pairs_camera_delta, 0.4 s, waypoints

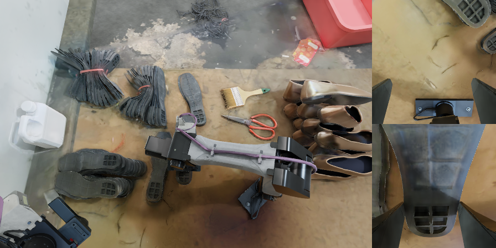R -5 148 741, 4 17 98, 100 3 -4, 58. L -271 250 468, -29 -3 96, 76 -62 21, 87. Camera 821, 0 -33 -95

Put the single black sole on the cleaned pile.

R: position x=-81 y=+32 z=-20 rotation rx=-5.0 ry=-1.0 rz=+1.6 grip=-41 | L: position x=+0 y=+0 z=+0
